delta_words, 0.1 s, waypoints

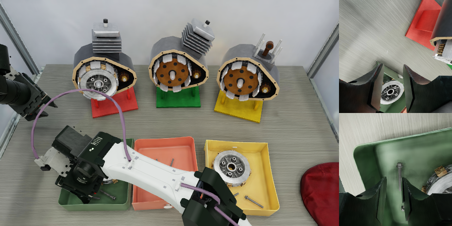R -230 671 222, -52 85 -9, 17 20 96, 22. L -349 537 425, -4 82 57, 68 -39 62, 31. Camera 709, 0 80 60, 100 0 0

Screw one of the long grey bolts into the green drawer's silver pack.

R right 6 down 12 away 3 tipleft 1 close 1 L down 1 cw 1 open 1
